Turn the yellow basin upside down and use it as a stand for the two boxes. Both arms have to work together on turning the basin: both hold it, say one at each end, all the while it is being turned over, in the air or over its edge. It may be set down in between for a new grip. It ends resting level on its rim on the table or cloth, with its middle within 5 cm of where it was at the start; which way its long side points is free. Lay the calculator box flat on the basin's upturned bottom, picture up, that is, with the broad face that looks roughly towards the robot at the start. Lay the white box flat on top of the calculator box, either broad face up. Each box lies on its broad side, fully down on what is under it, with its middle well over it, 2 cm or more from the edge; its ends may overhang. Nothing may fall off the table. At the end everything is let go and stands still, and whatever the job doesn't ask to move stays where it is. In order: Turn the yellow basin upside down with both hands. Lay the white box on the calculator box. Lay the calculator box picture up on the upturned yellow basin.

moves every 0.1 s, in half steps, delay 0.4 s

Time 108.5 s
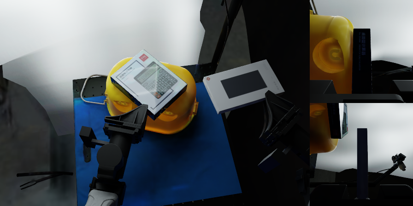C566 R565668337430502572499400503011 L492690337520505598502400505028

L498506502
L498506502
L498506502
L498506502
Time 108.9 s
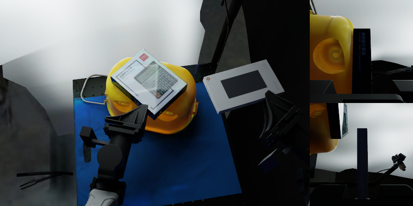C566 R565668337430502572499400503011 L492691338520504598501400504028

L498504502
hold
hold
hold
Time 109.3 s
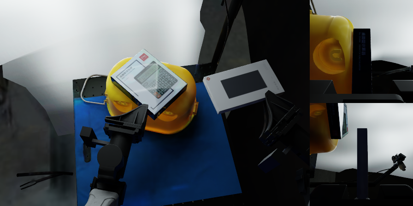C566 R565668337430502572499400503011 L492691338520504598501400503028

hold
L500502500500500500526
L500502498500500500526
L500502500500500500525
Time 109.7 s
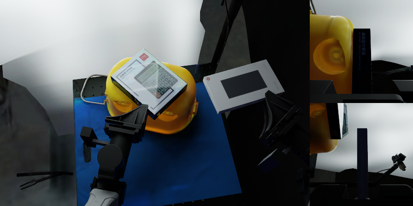C566 R565668337430502572499400503011 L492691338520503598501400503028

L500512500496500501505
L500520500491500503500
L500522500491500503500
L500520500491500503500
L500520500491500503500
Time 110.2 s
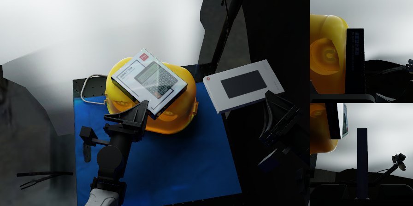C566 R565668337430502572499400503011 L492688338520499598500400499055

L500518500491500503500
R470500497500502500490 L498514489494500501500
R440498497500504500490 L495510479
R424498496500506500490 L494510473
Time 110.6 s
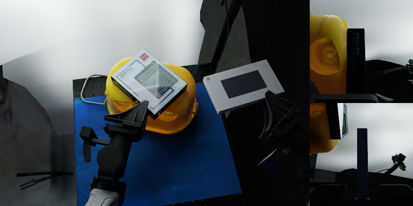C566 R565668337430502572499400503011 L492689338520500598501400500053

R410500492500506500490 L491508452
R416500491500510500490 L489498440
R434502494500514500490 L488490435
R436506494498516500490 L485480427
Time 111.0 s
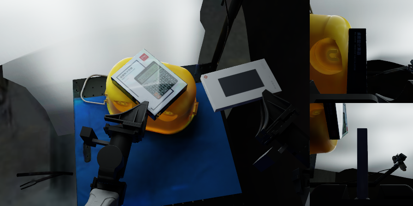C566 R561668337431503572499400503011 L492690337520501598501400501053

R436512496500516500490 L483478418
R438516498500516500490 L481480416
R435522502500516500490 L458474435506496501500
R435520504500516500490 L435468451506494501500
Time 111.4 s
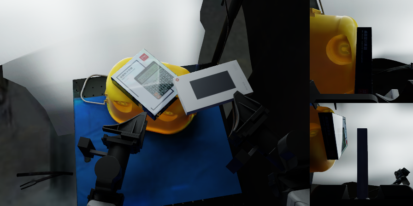C566 R544668336430503571499400503011 L491692330520505598502400505053

R437508504504516501490 L421470461504492501500
R461488506508514503490 L417476461500492502500
R487472506511512506490 L426488456493496503500
R507464507513510506490 L434502455489498502500
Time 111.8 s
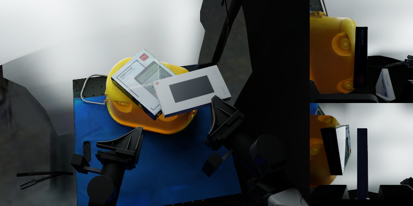C566 R531673335432506573497400506011 L487689319520504598501400504053

R511462508513508506490 L432506455488498502500
R507468505511506506490 L436512457488498502500
R504470503509504506490 L440514458488498502500
R504474503510502504490 L463520466488500502500
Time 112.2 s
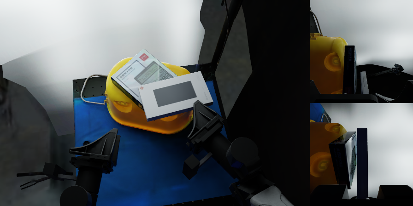C566 R523677334435509575495400508011 L472681315513499599501400499053

R500480500506500503490 L474524470488502502500
R500488500 L478524472488502500500
R500496498 L476522472488502500500
L474518474490500500500
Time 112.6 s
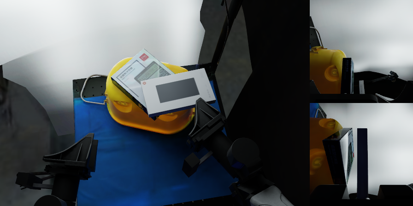C566 R524675335437506577497400505011 L459677310508499600501400499053

L483518477492500501500
L489518480492502501500
L491516482492502501500
L489514482494500501500
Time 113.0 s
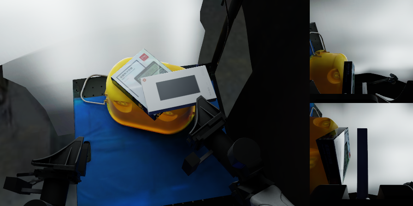C566 R524673335437504577498400503011 L454676308507501600501400501053

L489510482
L490508484
L494510487
L500512490
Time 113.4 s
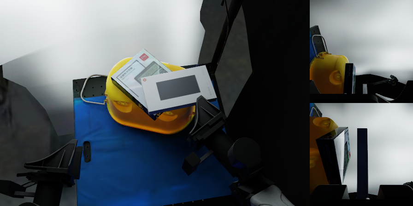C566 R524673335437504578498400503011 L451677306507503600501400503053

L504510490
L504510490
L504510490
L501510492
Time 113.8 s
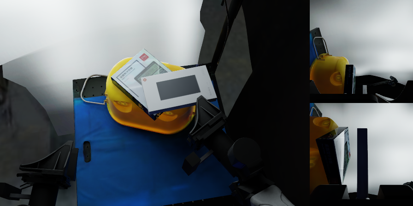C566 R524673335437504578498400503011 L449676305507503600501400503053

L501510492
L501512494
R500506500 L501514494
R498506500 L500510498
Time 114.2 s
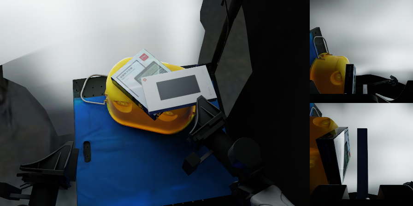C566 R524672335437504578498400503011 L449676305507503600501400503053

R500506500 L500504500
R500506500
R500506500
R490518515
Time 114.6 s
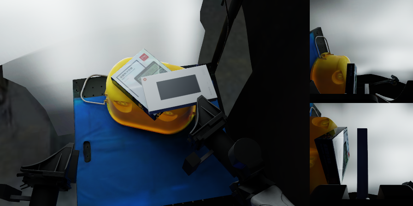C566 R524672335437503578498400502011 L449677304507504600502400504053

R480530527
R471540540
R466542547
R474526538
R479506531509500506490
R479490529513500506490
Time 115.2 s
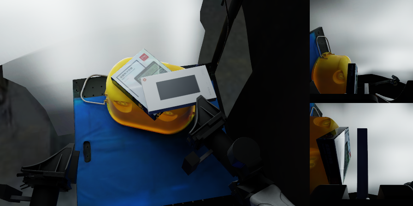C566 R524674336437505578497400504011 L449678304507505600501400505053

R479492529511500506490
R482494523509500506490
R485498518510500504490
R485500516510500504490
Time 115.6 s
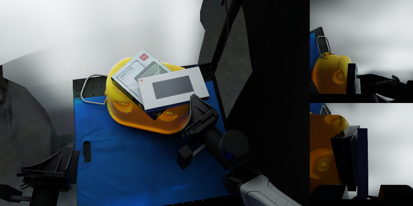C566 R521682341437509577495400508011 L449678304507505600501400505053

R485502516508500503490
R486508512508500503490
R488512510506500503490
R489512508
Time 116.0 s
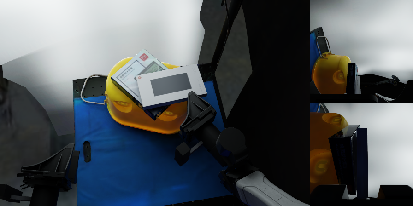C566 R520683343437508577496400507012 L449678304507505600501400505053

R489510508
R489510506
R489510506
R489508506
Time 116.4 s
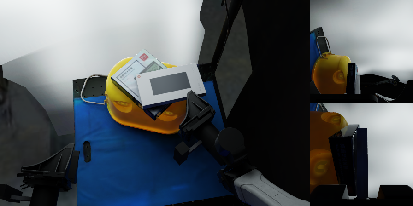C566 R520684344437505577497400505012 L449678304507505600501400505053

R489510506
R491508507
R493506503
R496504501
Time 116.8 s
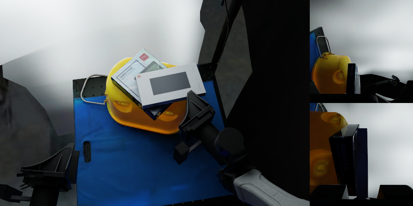C566 R520684344437505578497400504012 L449678304507505600501400505053

R498504500
R498504500
R500504500
R500504500
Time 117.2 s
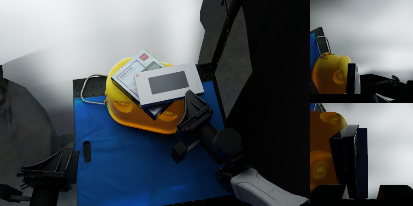C566 R519684345437503578498400502012 L449678304507505600501400505053

R500504500
R500504500
R500504500
R498504500
R500504500
R500504500
R500504500498500500526
R500504500498500500526
R500504500498500500524
R500516498
R503524496492500497500
R503524496492500497500
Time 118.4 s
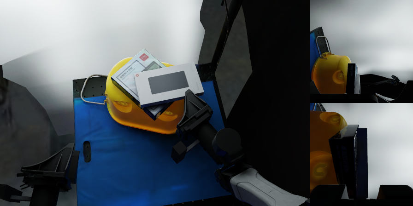C566 R518683345437502578498400501023 L449678304507504600502400504053

R503522496494500497500
R503522496494500497500
R510520485494500497500
R520518475494500497500
